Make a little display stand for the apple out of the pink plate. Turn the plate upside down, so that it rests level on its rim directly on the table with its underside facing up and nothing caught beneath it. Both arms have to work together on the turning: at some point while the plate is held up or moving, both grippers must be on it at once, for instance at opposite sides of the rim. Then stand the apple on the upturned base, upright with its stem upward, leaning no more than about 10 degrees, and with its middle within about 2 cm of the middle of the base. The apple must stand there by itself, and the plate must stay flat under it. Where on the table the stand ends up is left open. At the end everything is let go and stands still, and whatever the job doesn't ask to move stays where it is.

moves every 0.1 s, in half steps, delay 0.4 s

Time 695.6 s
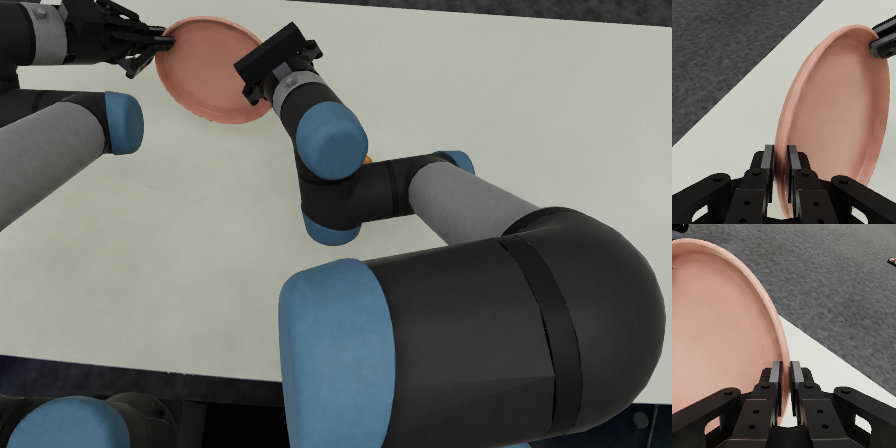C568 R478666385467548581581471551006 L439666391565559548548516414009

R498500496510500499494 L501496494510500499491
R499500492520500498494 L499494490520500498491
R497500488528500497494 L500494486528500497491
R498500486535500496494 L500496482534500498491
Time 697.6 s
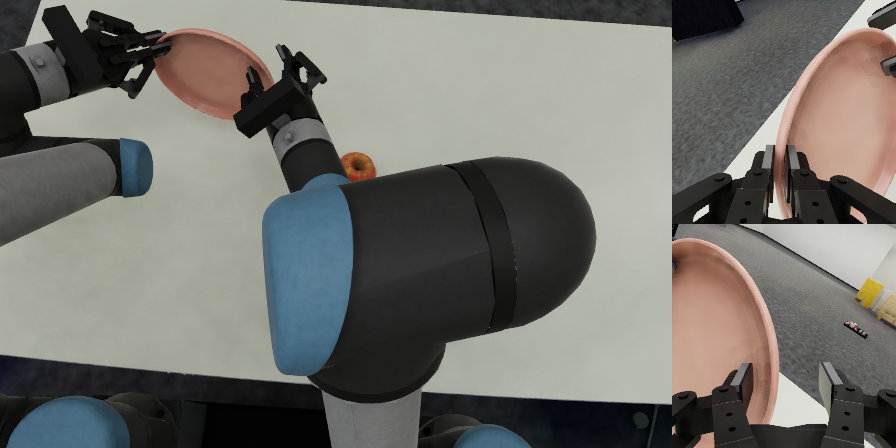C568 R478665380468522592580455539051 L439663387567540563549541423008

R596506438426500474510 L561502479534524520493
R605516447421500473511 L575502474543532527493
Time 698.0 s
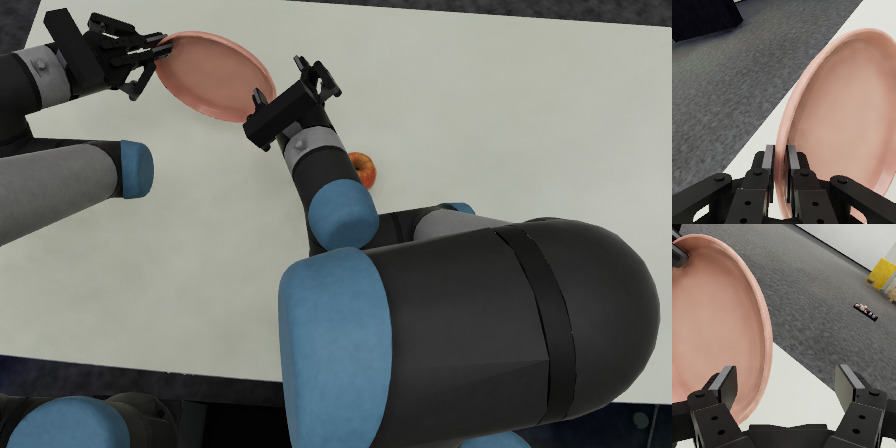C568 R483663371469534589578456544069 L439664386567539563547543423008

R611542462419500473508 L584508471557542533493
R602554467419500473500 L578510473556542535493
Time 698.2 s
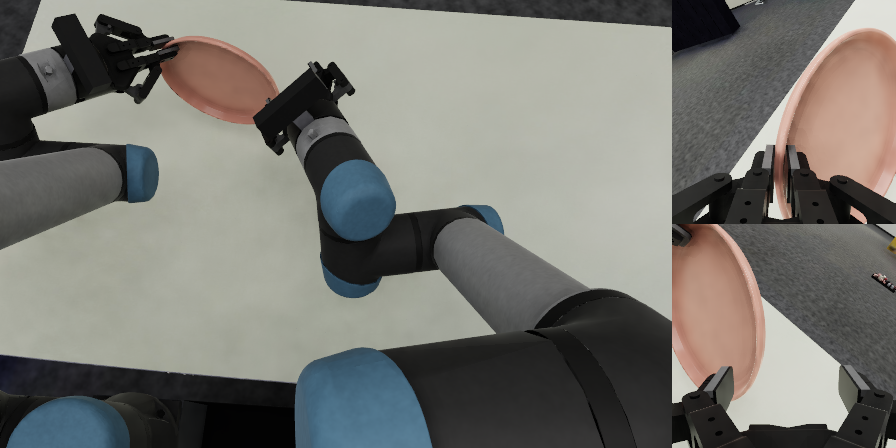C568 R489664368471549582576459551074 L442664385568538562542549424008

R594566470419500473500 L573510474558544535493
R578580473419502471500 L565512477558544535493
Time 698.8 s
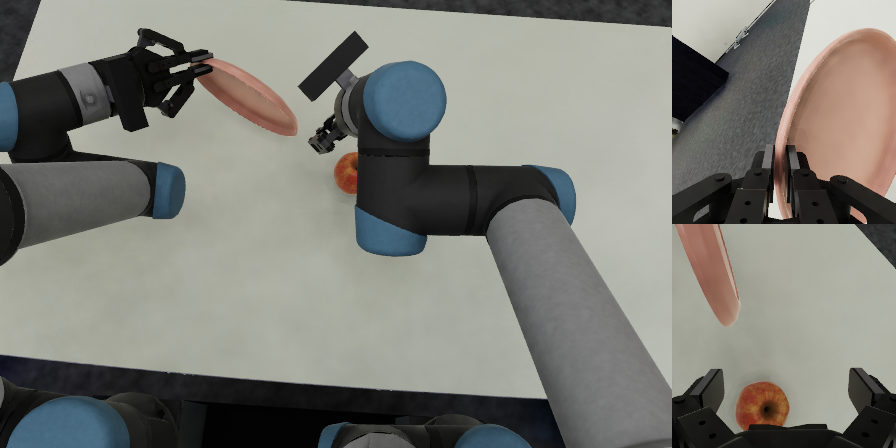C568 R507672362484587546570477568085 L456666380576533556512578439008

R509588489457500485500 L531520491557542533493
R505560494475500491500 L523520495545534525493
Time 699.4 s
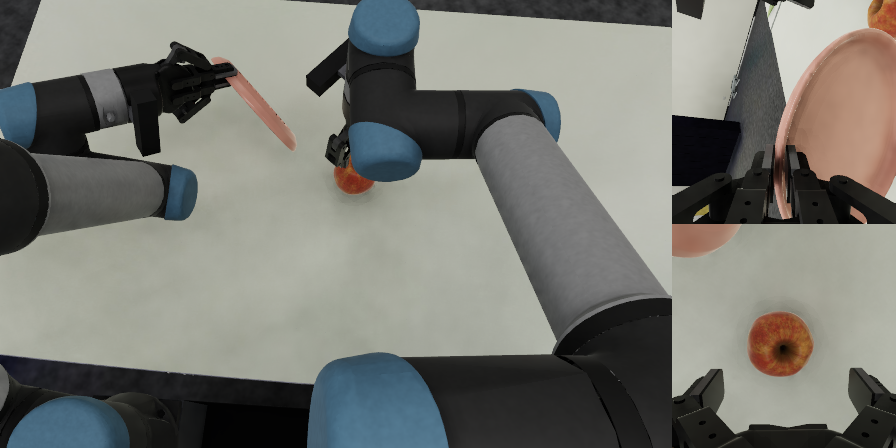C568 R514691358498600505568498573085 L464670377583532546480594471008

hold
L502498502
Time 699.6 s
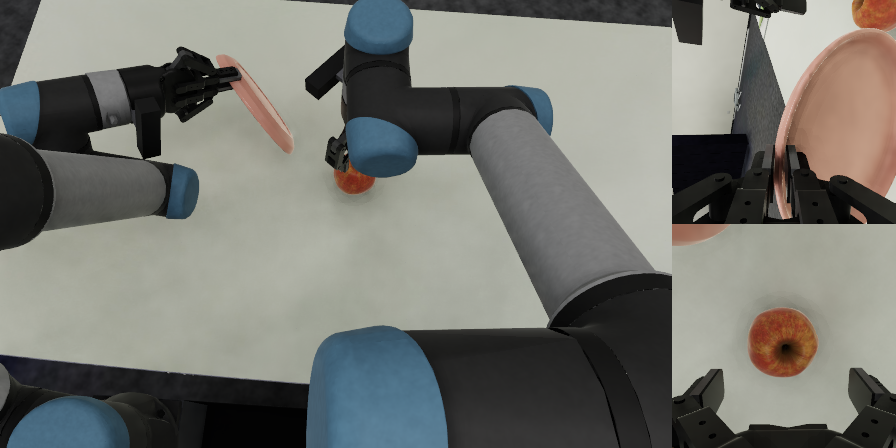C568 R514693358500600501568499573085 L465671377584532543475595480008

L502496504
L502496504
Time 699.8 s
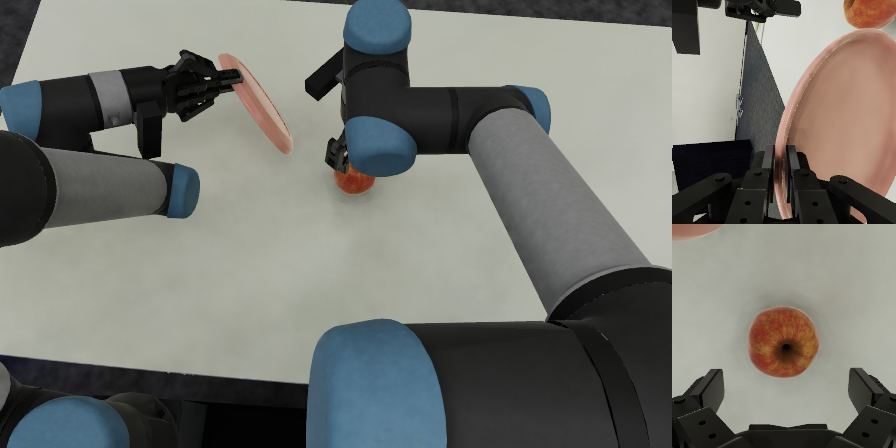C568 R514694358500600500568500573085 L465672376585532542472595484008

L500496502
L500496502
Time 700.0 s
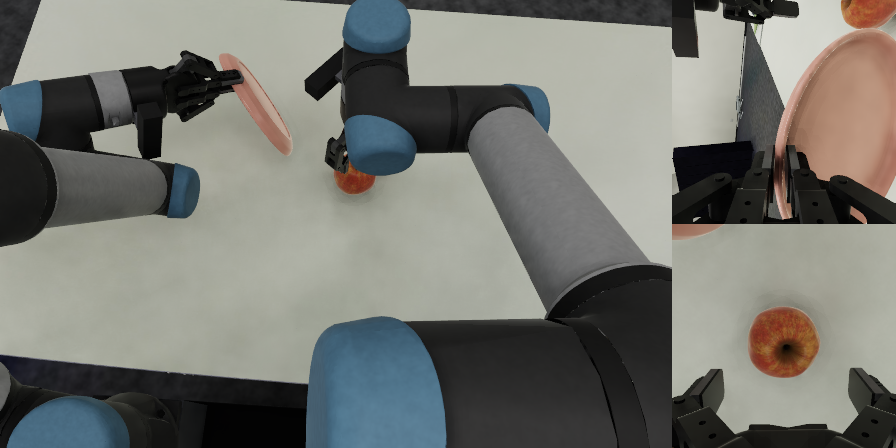C568 R514694358500600500568500573085 L465672376585532542472595485008

hold
hold
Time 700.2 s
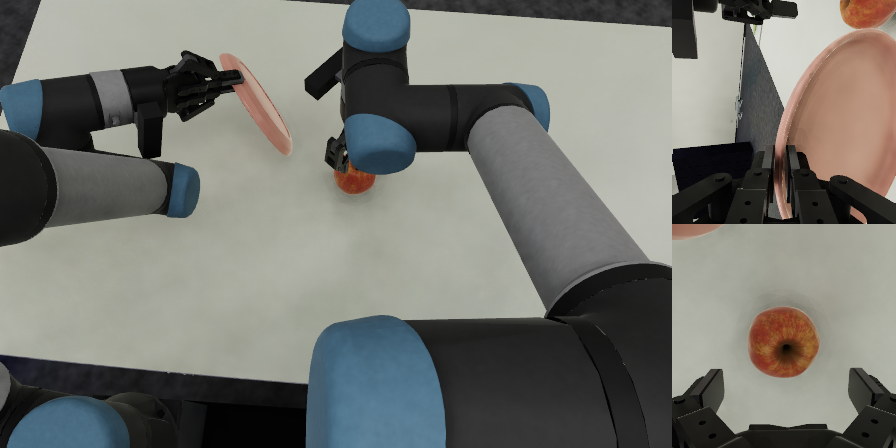C568 R514694358500600500568500573085 L466672376585533542471595485008

L498508498
L496518498
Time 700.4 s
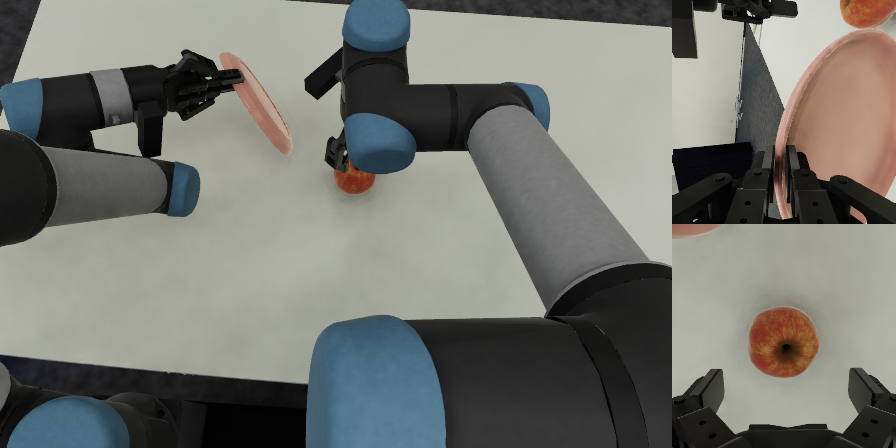C568 R514694358500600500568500573085 L466672377585533541471595485008

L494528497
L494538495
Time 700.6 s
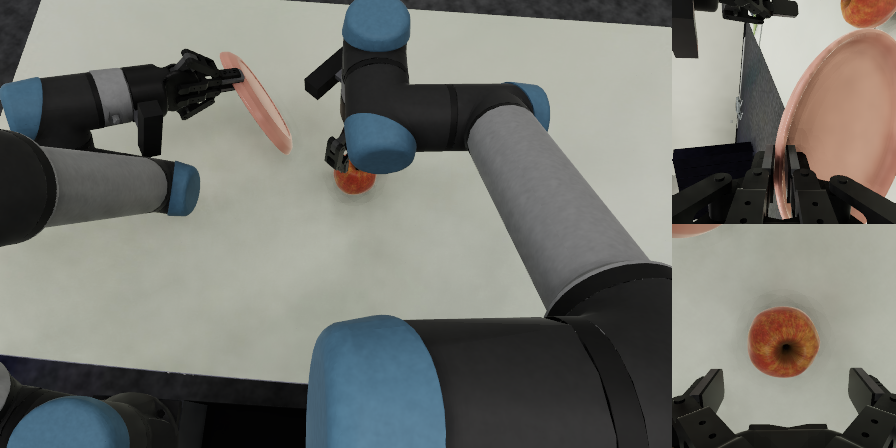C568 R514694358500600500568500573085 L466672377585532542471595485008

L494538495500500500514
L496534496
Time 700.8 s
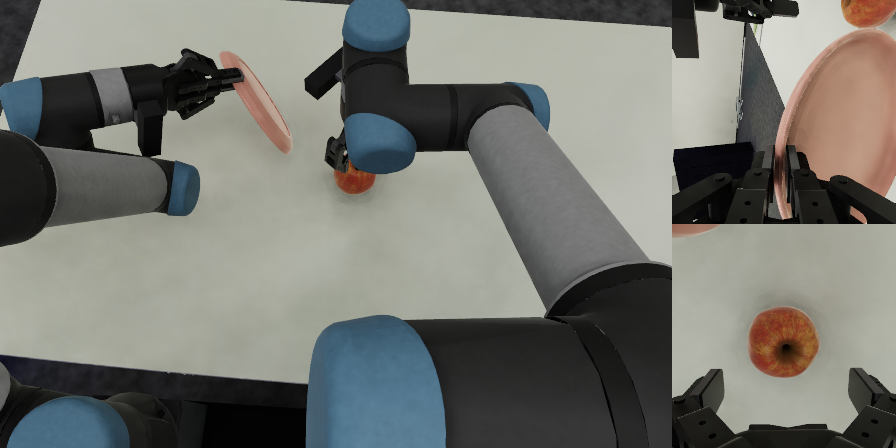C568 R514694358500600500568500573085 L466672377585532542471595486008

L487530492498500504507
L477524487495500506507
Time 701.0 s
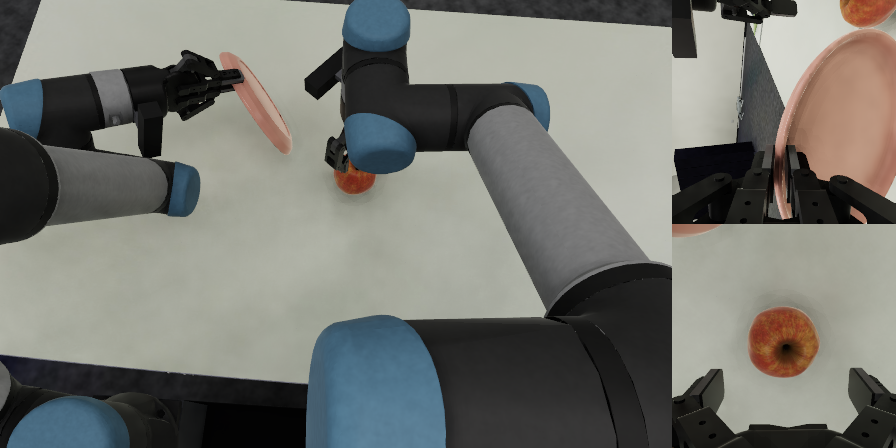C568 R514694358500600500568500573085 L465673377585532542471595486008

L458530477492500513509
L441534469490500517500
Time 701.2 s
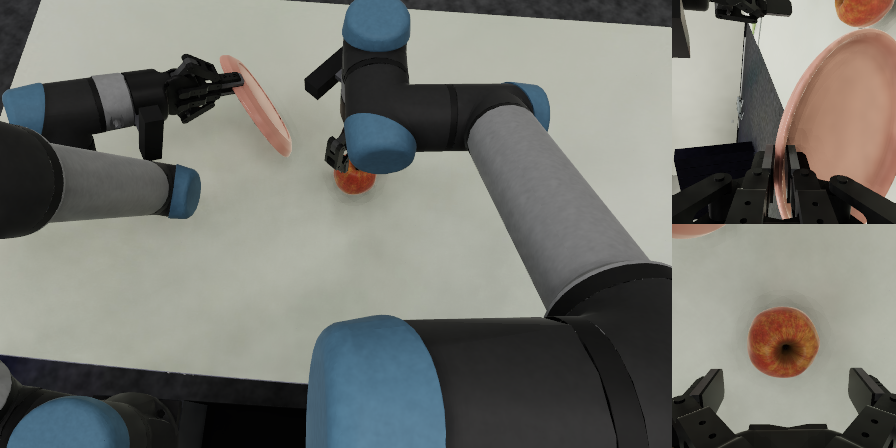C568 R514694358500600500568500573085 L465675377585532542471595486008

L426548461487500523515
L415560454485500528517
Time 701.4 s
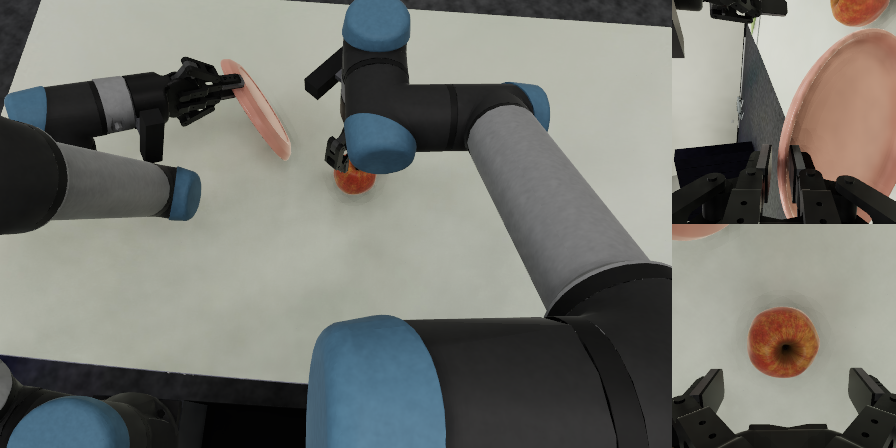C568 R514694358500600500568500573085 L465676377585532542471595486018

L413574454484500530519
L415586452482498532517
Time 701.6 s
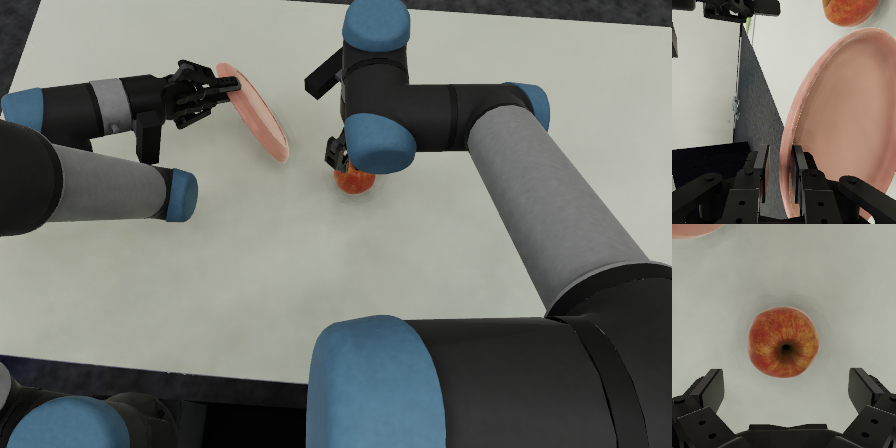C568 R514694358500600500568500573085 L463677376584535541469594485016

L420598457482498532518
L428606460482500534516
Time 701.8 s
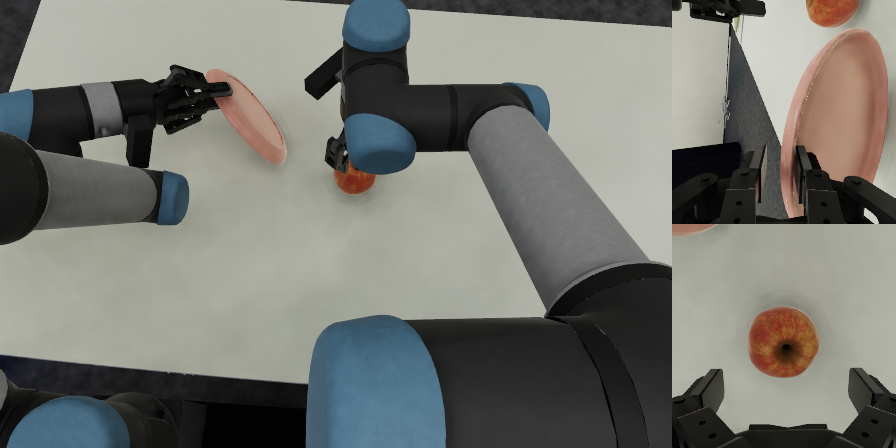C568 R514694358500600500568500573085 L459680374583539541465592483022

L440612465482500532515
L447616470482500532513
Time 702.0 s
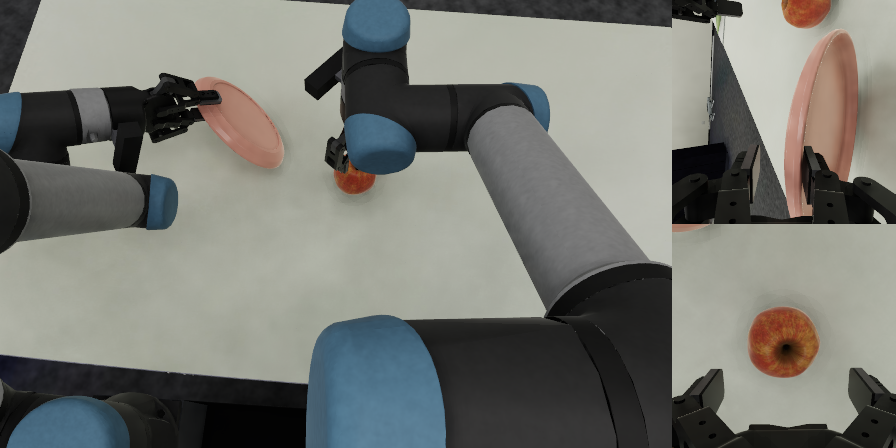C568 R514694358500600500568500573085 L453684371580545539459589480030

L459608475487500525507
L466602480490500517505
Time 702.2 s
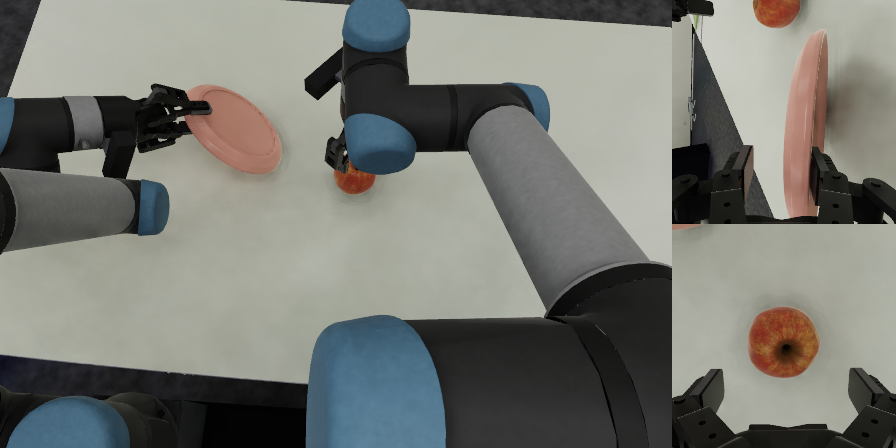C568 R514694358500600500568500573085 L449689369577552538453585477039

L474588483495500511500
L479574486495500506500
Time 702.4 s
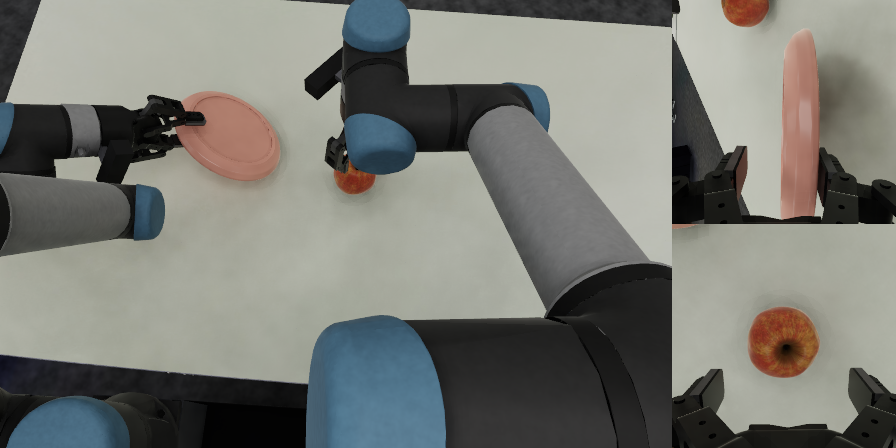C568 R514694358500600500568500573085 L445695367573558536448581474046

L485562488
L487552490
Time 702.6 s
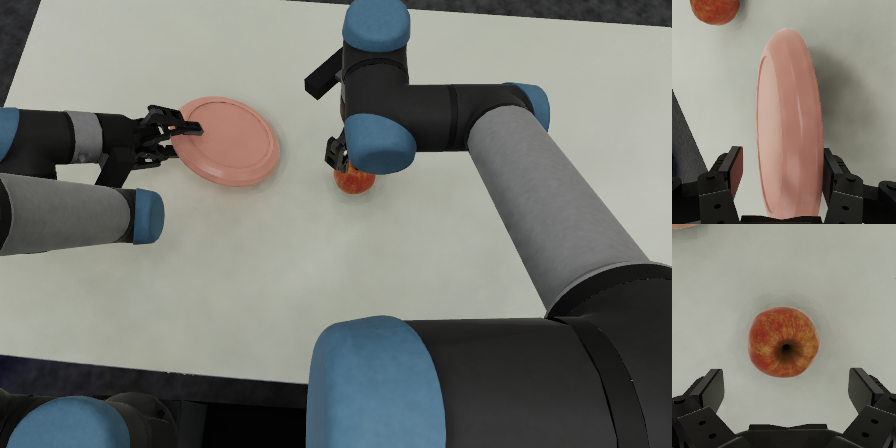C568 R514694358500600500568500573085 L442702366569563534443577472052

L489546491
L491540491
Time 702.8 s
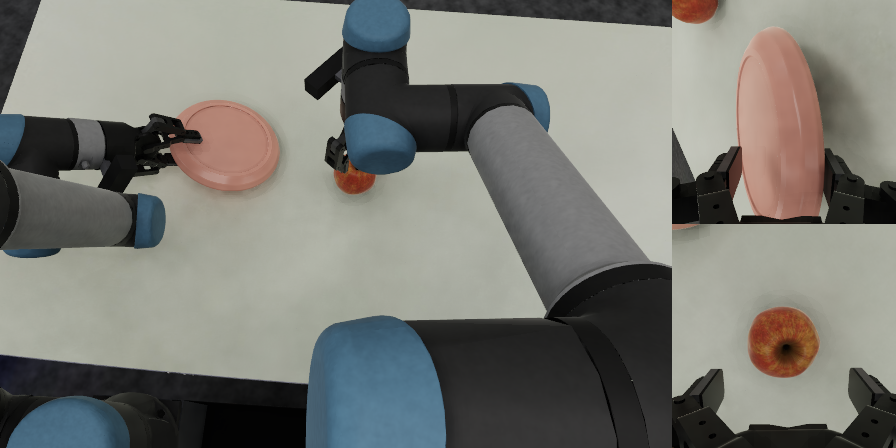C568 R514694358500600500568500573085 L441707365568566533441576471052

L485530488
L481522486
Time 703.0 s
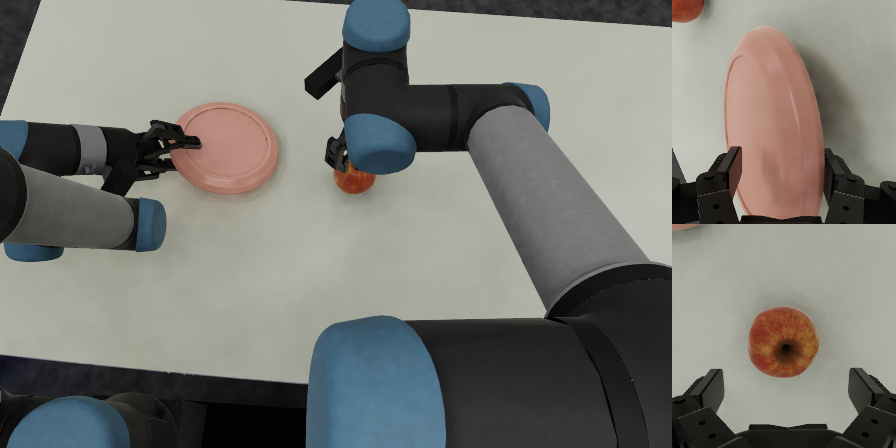C568 R514694358500600500568500573085 L440710364567566533441575471052

L476516483
L474510483
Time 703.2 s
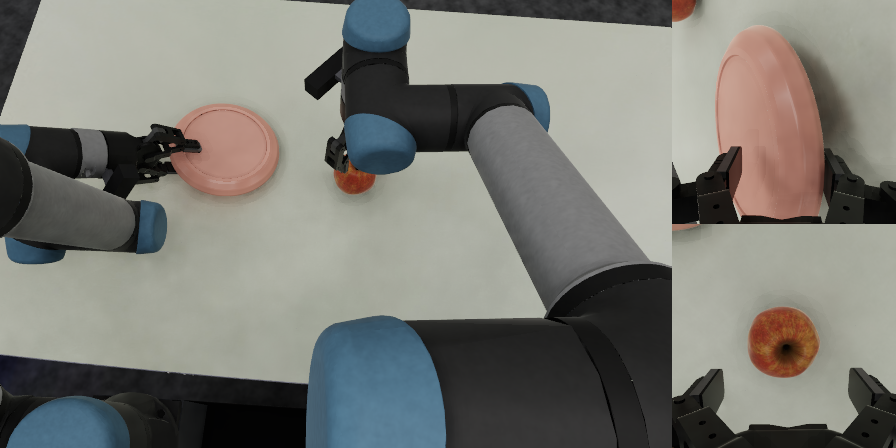C568 R514694358500600500568500573085 L439713364567566533440575471052

L462506478
L451502470
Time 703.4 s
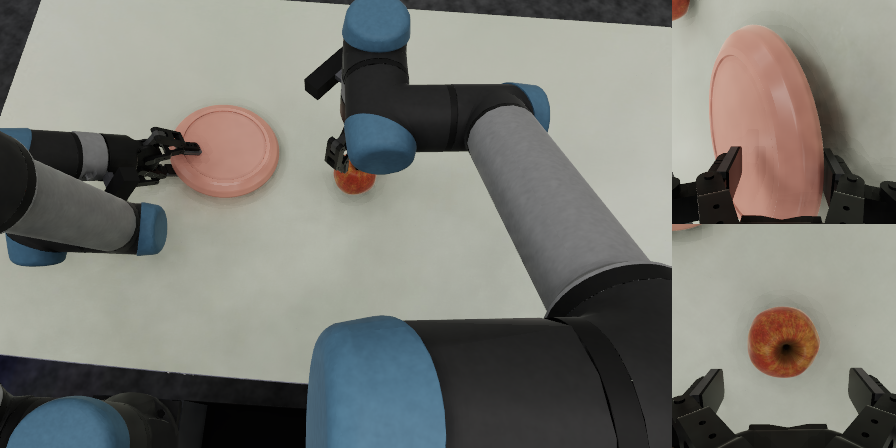C568 R514694358500600500568500573085 L438714364567566533440575471052

L428478460
L409454449
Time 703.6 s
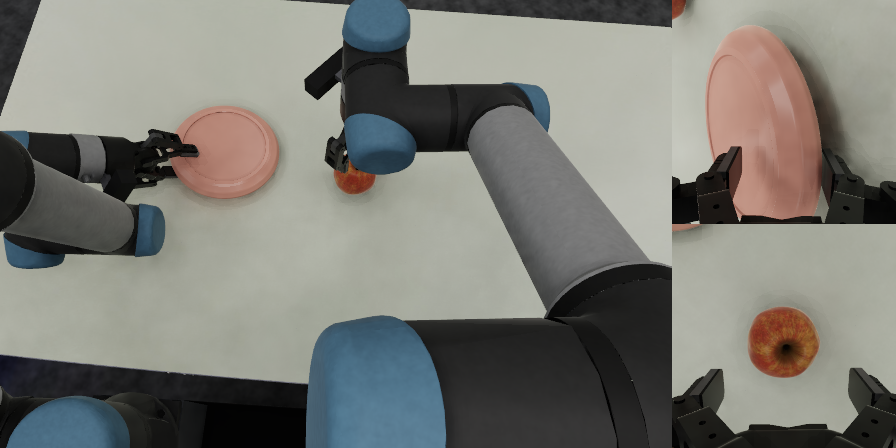C568 R514694358500600500568500573085 L437715363567566533440575471052

L411420452
L421394455
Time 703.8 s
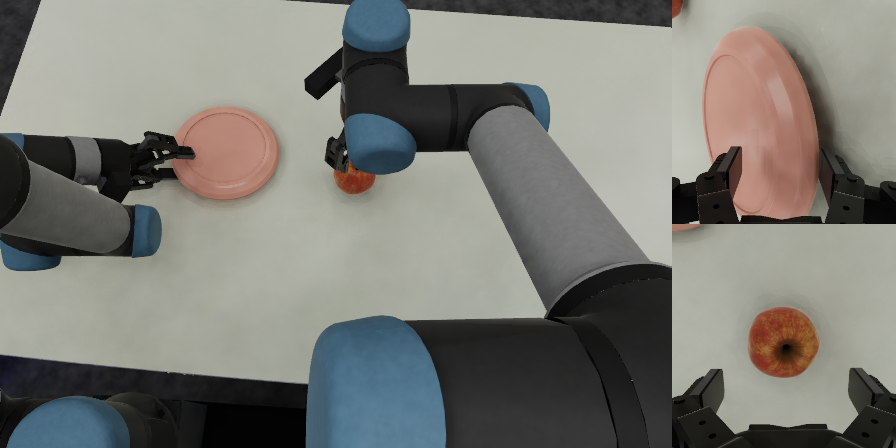C568 R514694358500600500568500573085 L435715362567566533440575471052

L442398465
L461410473
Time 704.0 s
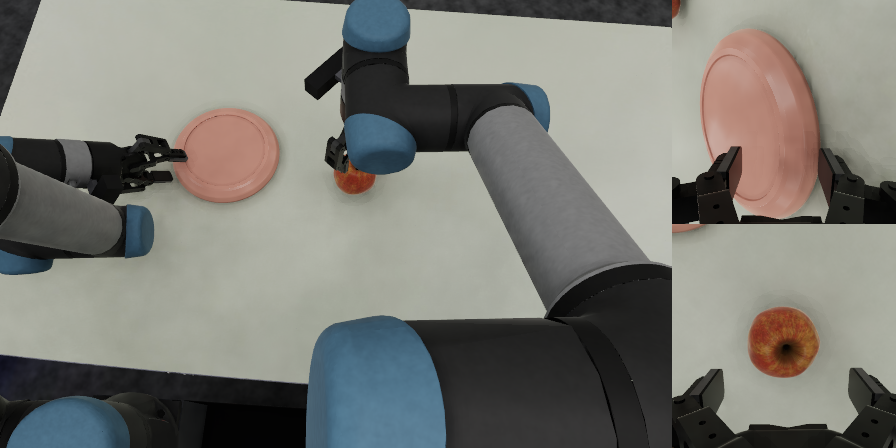C568 R514694358500600500568500573085 L431714360567566533440575471052

L478438483
L489462491
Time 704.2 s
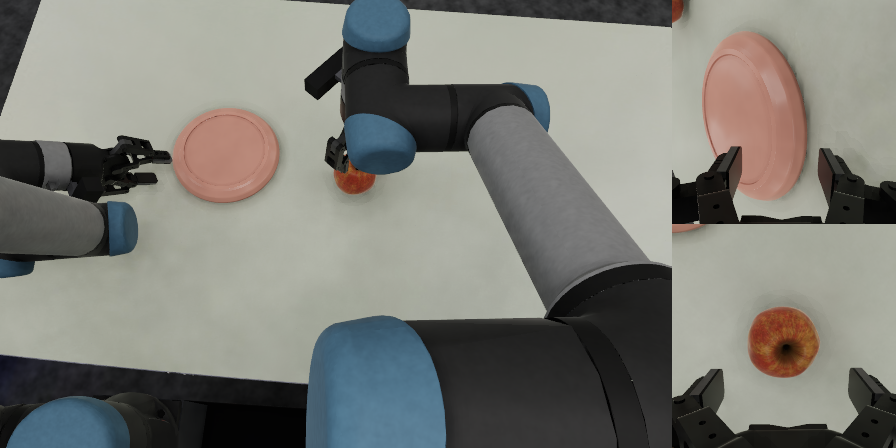C568 R514694358500600500568500573085 L426710358567567533440575471052

L494482495
L496492498
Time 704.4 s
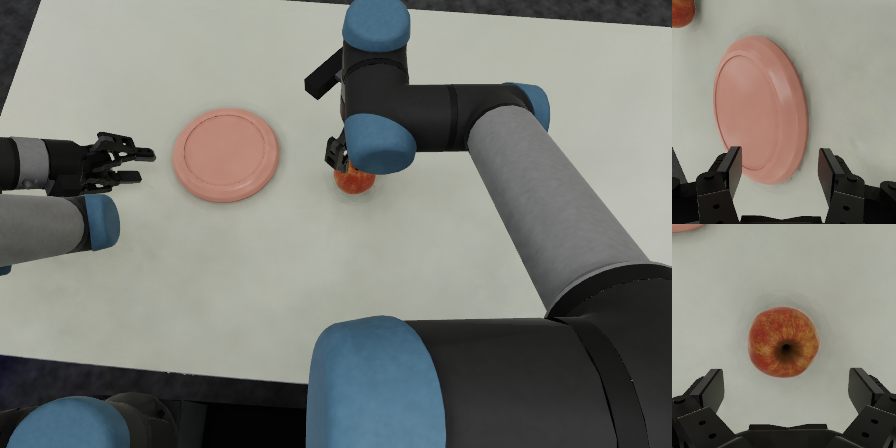C568 R514694358500600500568500573085 L422703355567567533440575470052

hold
hold
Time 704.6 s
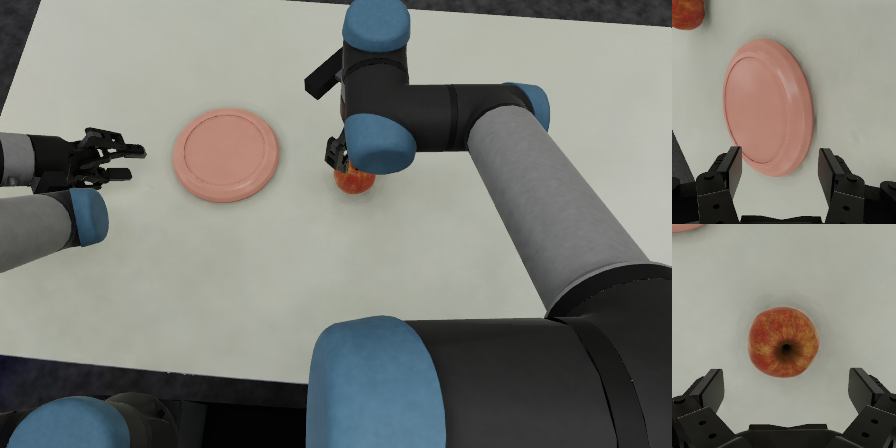C568 R514694358500600500568500573085 L420699354567567533440575470052

hold
hold
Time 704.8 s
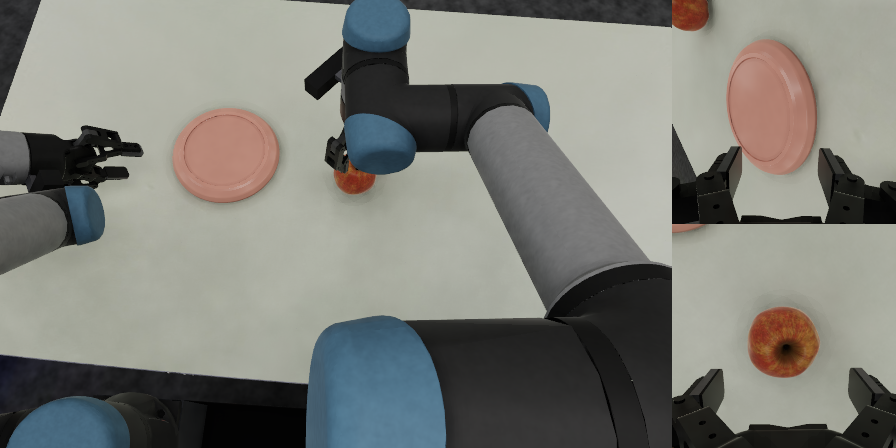C568 R514694358500600500568500573085 L420697354567567533440575470052

hold
R498516502
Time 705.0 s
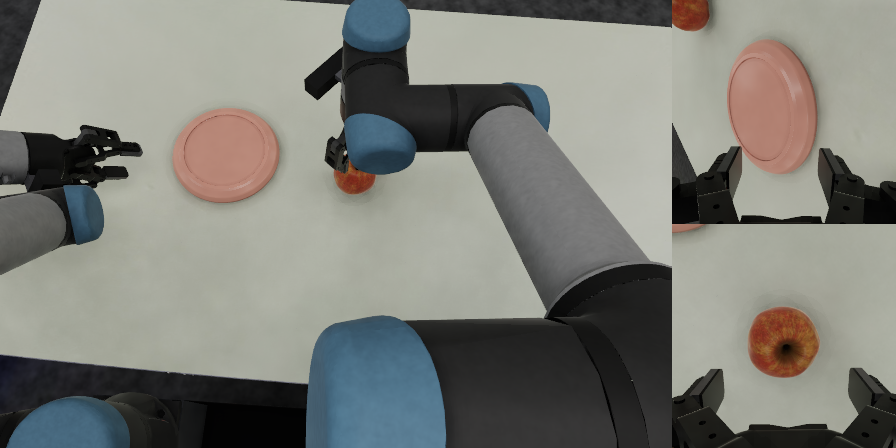C568 R514694358500600500568500573085 L420697354567567533440575470052

R494530501
R492558503
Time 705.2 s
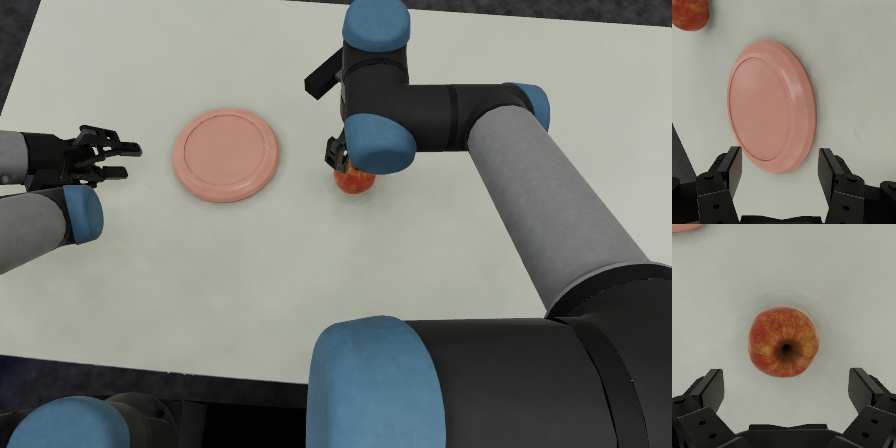C568 R514694358500600500568500573085 L419697354567567533440575470052

R490584501
R492594501
R494598499
R496590500
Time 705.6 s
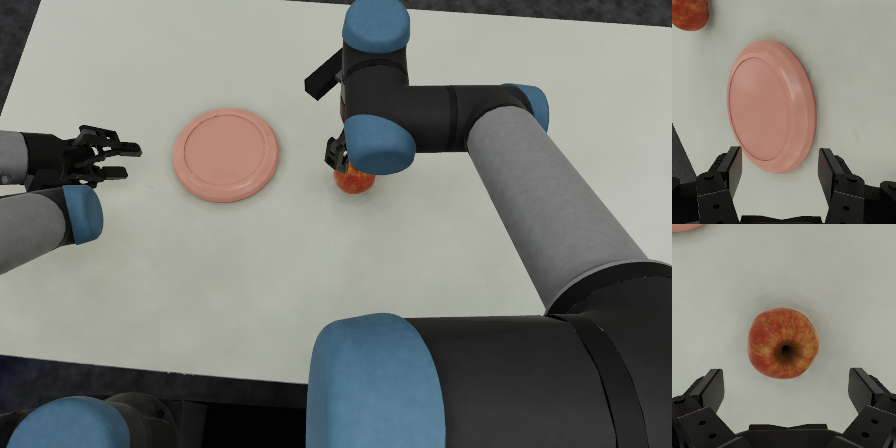C568 R514695358500600500568500573085 L419697354567567533440575470052

R496582498
R496570498
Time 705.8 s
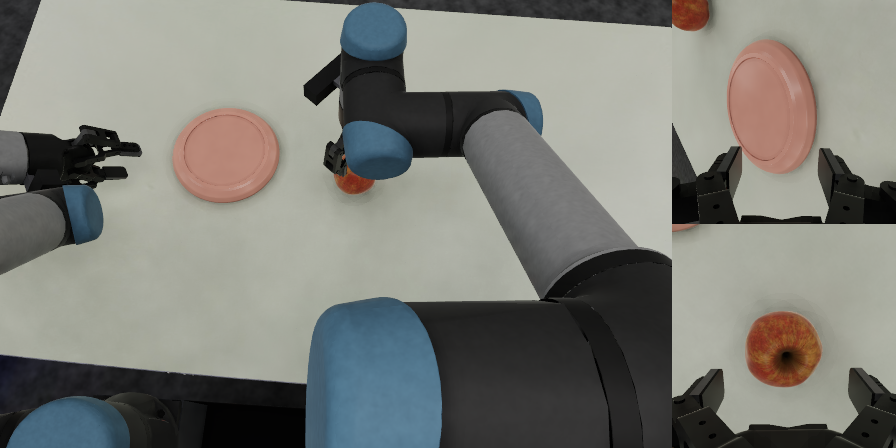C568 R514699358500600500568500573085 L419697354567567533440575470052

R496562498
R498544498
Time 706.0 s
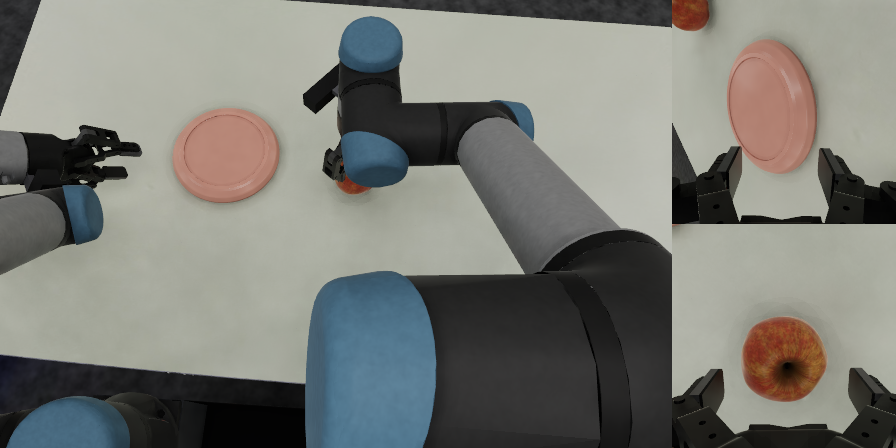C568 R513705359500600500568500573085 L419697354567567533440575470052

R498530498
R498520498
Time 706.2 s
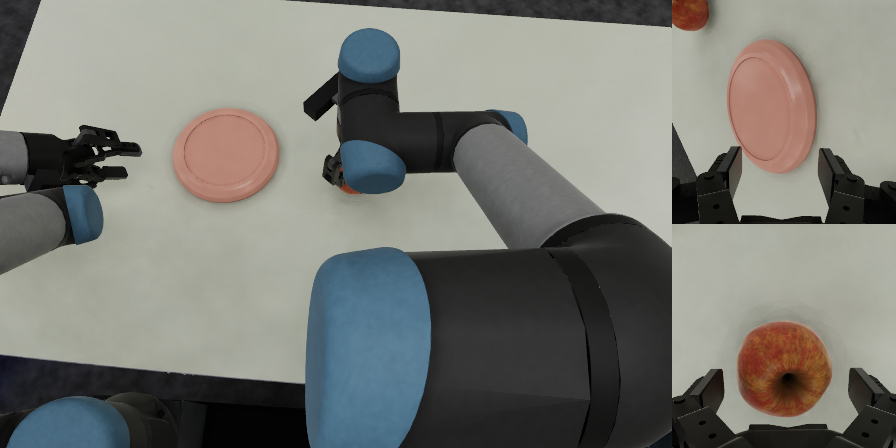C568 R513710359500600500568500573085 L419697354567567533440575470052

R498512498
R498510498
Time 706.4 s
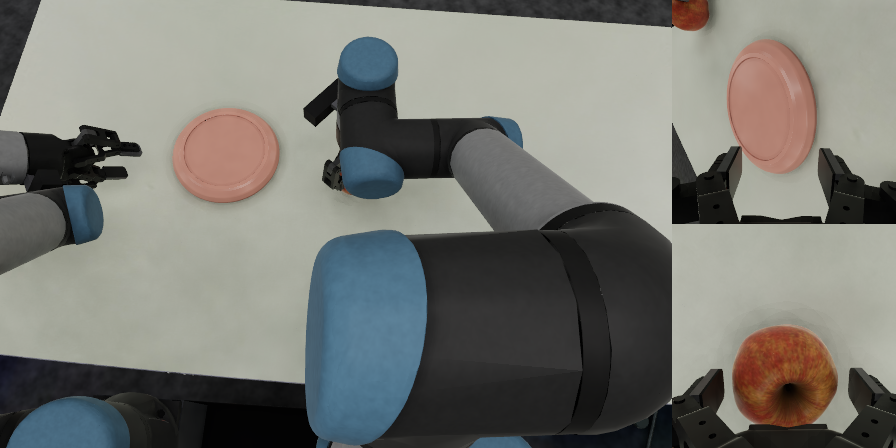C568 R513713359500600500568500573085 L419697354567567533440575470052

R498506498
R498504498
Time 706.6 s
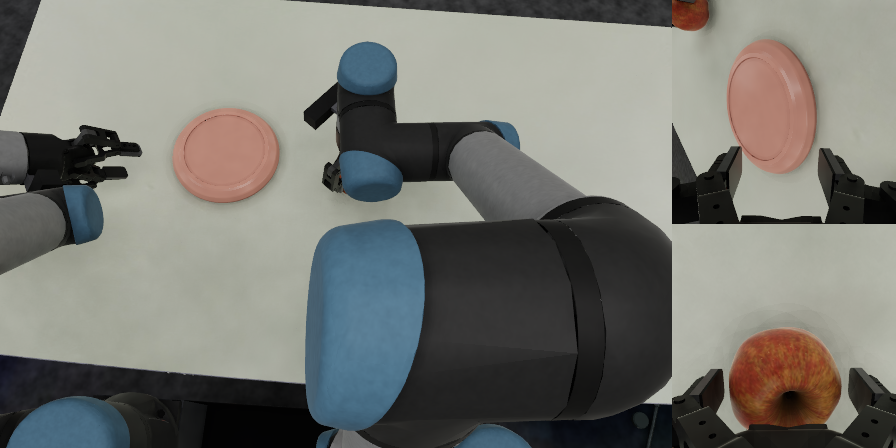C568 R513715359500600500568500573085 L419697354567567533440575470052

hold
hold
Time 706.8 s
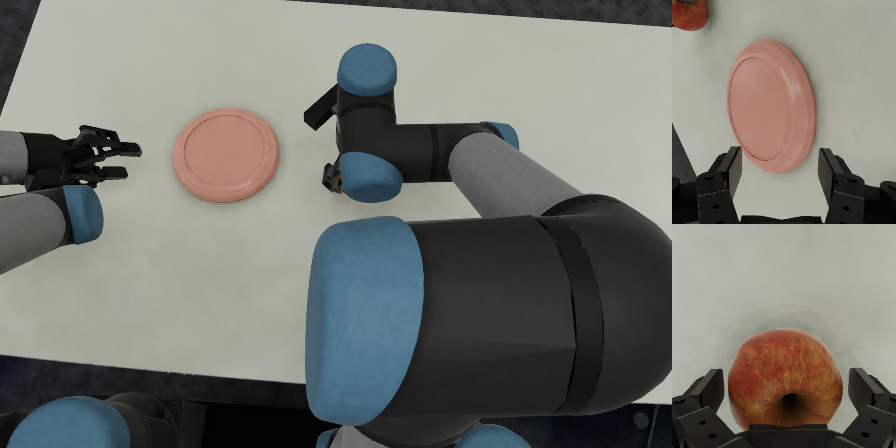C568 R513716359500600500568500573085 L419697354567567533440575470052

R500498500500500500460
R500498500500500500460
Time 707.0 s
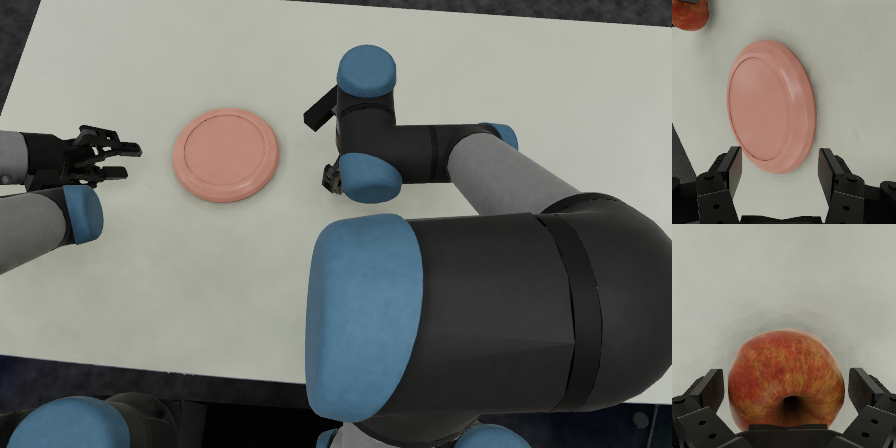C568 R513716358500600500568500573085 L419697354567567533440575470052

R500496500500500500460
hold
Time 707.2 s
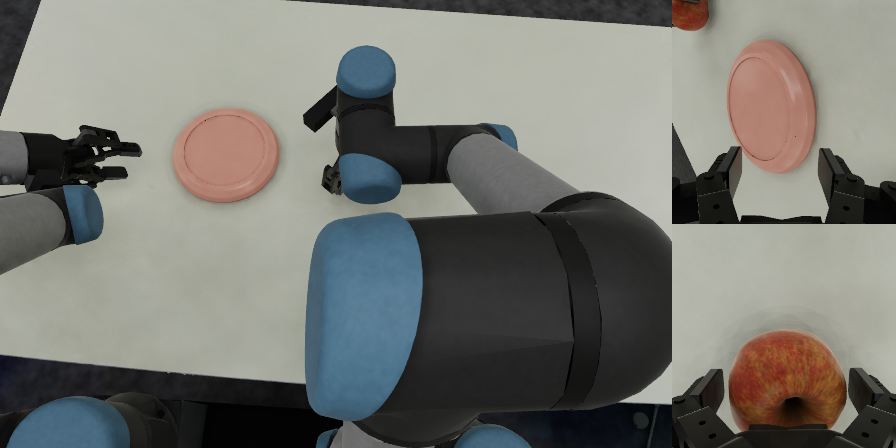C568 R513716358500600500568500573085 L419697354567567533440575470052

R500494500500500500460
R500492498500500500460
